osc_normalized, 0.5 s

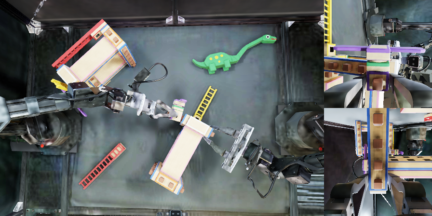R -13 -105 173, 48 87 -7, -88 48 0, 31. L 44 11 182, -20 -95 -24, -6 -23 97, 30. Camera -6 5 862, 10 6 -99, 0 -100 -6

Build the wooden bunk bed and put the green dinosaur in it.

[-0.005, 0.001, -0.016, -0.024, 0.007, 0.005, 1.00, 0.013, -0.005, -0.019, -0.143, 0.102, -0.163, 1.00]
